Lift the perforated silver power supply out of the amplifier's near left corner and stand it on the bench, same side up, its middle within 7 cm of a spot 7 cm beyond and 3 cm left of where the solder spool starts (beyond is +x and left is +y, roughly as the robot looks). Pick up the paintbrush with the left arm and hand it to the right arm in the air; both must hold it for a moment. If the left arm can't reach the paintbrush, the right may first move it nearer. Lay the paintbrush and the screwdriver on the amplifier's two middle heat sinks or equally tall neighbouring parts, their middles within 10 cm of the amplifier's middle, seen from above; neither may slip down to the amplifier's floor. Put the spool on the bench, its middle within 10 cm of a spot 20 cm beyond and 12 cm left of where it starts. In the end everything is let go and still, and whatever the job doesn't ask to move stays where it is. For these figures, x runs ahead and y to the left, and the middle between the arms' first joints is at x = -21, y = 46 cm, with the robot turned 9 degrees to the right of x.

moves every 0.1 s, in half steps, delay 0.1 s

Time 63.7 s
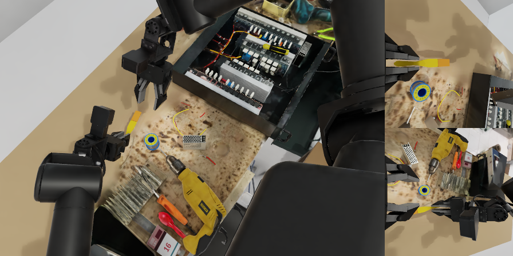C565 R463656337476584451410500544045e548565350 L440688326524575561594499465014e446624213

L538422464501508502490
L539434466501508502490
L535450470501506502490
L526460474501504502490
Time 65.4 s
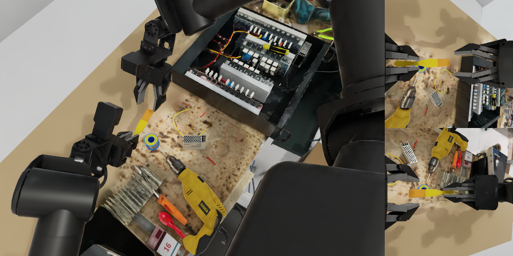C565 R462658335476584451410500543045e546565350 L452665315529574560590500457014e439621202

R482550471500496500500
R487540474
R491530482499496498500
R495514494500498500460
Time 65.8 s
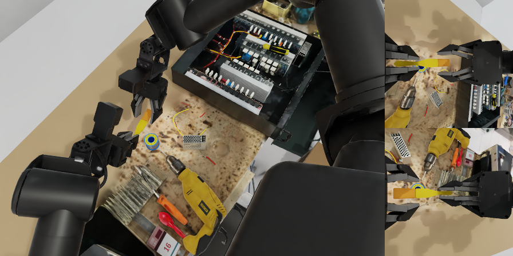C565 R459666330478584450409500541045e540569349 L452665315529574560590500457014e439621201

R499506498500500500460
R500502500500500500466
R500500500500500500479
R500500500500500500479
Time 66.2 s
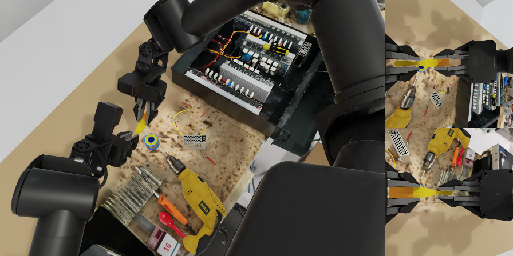C565 R459667329478584450408500540022e539570349 L453666315529574560590500457014e439621201

R501500502500500500479
R501500502
R500500500
R500500500
R500502500
R501500502
R501500502 L500498500
L500498500500500500529
L500498500500500500529
L500498500500500500523
L500500500500500500507
hold
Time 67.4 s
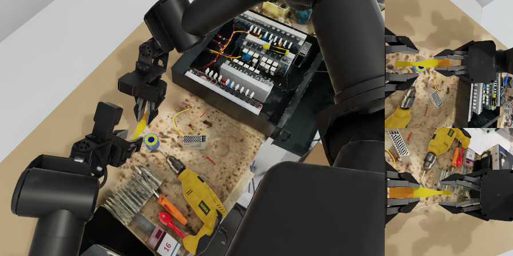C565 R459667329478584450408500540022e539570349 L453665315529574560590500457041e438621201

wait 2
R508500519500508500490 L494486489
R515498542500516500490 L488470476
R542494571500530500490 L480448462
R566492588500538500490 L477436452
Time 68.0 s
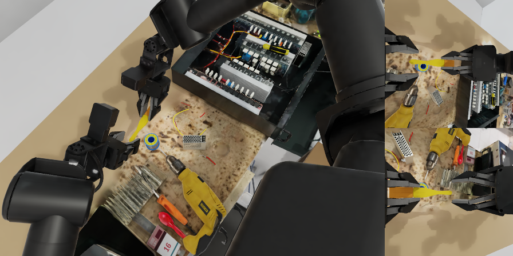C565 R462667335474584452412500547022e545570350 L451662312529575560590500457041e437619199

R594496581500542500490 L477438455
R607498563500542500490 L480448462
R614498550498542501490 L487464474
R613496548498542501490e668554470 L491474482
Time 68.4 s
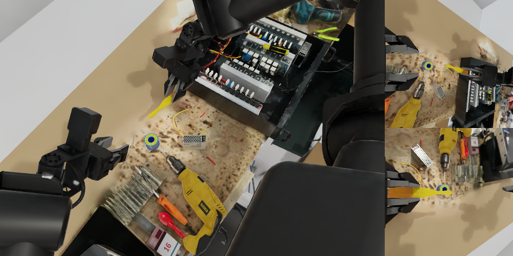C565 R478667349464584461427500568022e565569352 L447652304529574560590500457042e433615192

R609496546500540503490 L498488491
R606494546499542506490 L500496497
R602492544498542507490
R600490548498544507490
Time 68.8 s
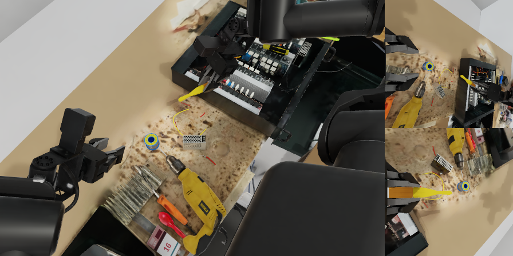C565 R506669361454585475452501588022e601589339 L446648302529574561590500457042e432614190

R608494552500544503490
R615500551500542500490
R613500548501540502490
R609502546501538502490
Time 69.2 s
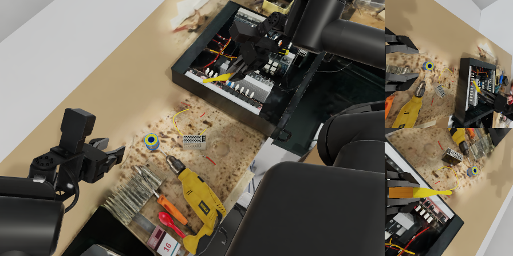C565 R525668370447584488477500597022e616602322 L446649302529574560590500457042e432614190

R595504539500534500490
R584506538500532500490
R564516528500526500490
R549526522500520500490
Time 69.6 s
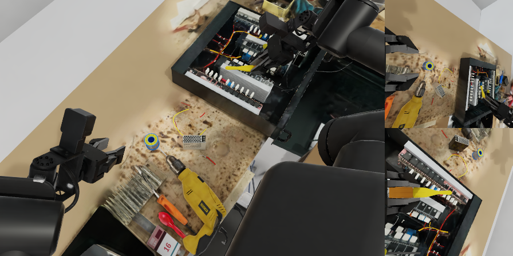C565 R544668378445584501502500600022e623604310 L446649302529574560590500457042e432614190

R530540512500510500490
R518552506
R506544501e492522499
R500530500e492520499
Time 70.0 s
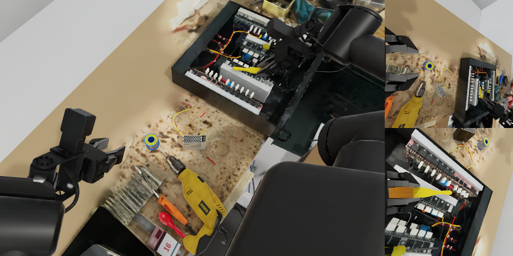C565 R552677382446584506511499599022e624607307 L446649302529574560590500457042e432614190

R494512499
R497504500
hold
hold
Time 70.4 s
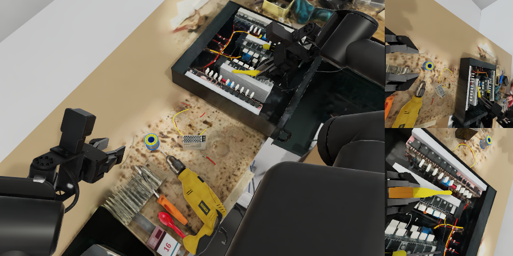C565 R552679382446584506511500599022e623609307 L446648302529574560590500457042e432614190

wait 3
R500500500500500500524
R500500500500500500524
R500500500500500500521
R500500500500500500507
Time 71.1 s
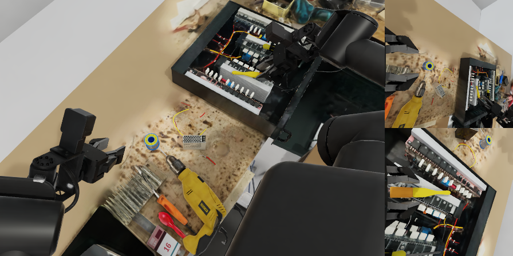C565 R552679382446584506511500599041e623609307 L446648302529574560590500457042e432614190

R500480500
R500462500
R508434501
R517420499
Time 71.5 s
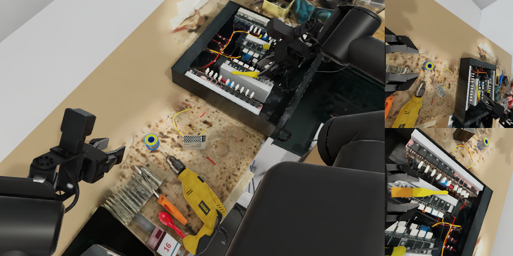C565 R552674381446584506511500599045e623607307 L446648302529574560590500457042e432614190

R523426500
R523440497
R519458498
R514470499
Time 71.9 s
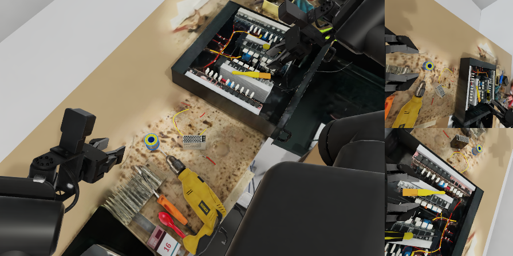C565 R556661381446584506511500599045e626604304 L446648302529574560590500457042e432614190

R507486499
R503496500
hold
hold
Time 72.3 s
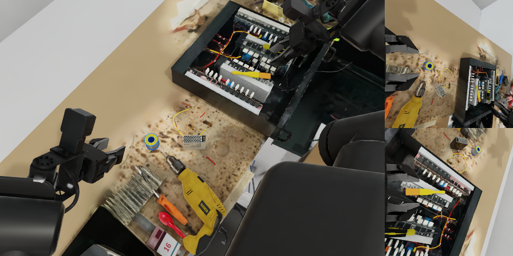C565 R557659381446584507511499599045e627603304 L446649302529574560590500457042e432614190

hold
hold
hold
hold
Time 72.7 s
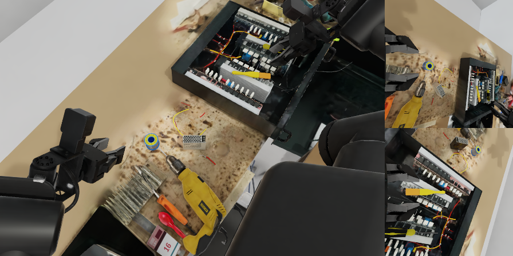C565 R557659381446584506511499599045e627603304 L446649302529574560590500457042e432614190

hold
hold
hold
hold
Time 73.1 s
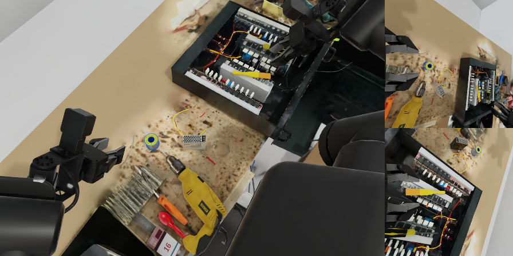C565 R557659381446584506511500599045e627603304 L446649302529574560590500457042e432614190

hold
hold
hold
hold
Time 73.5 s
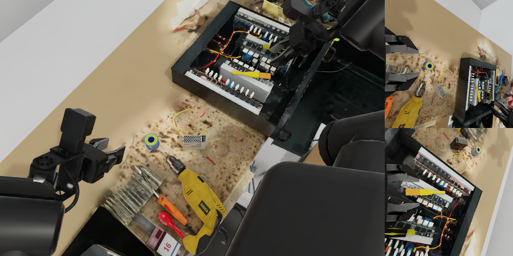C565 R557659381446584506511500599045e627603304 L446649302529574560590500457042e432614190

done
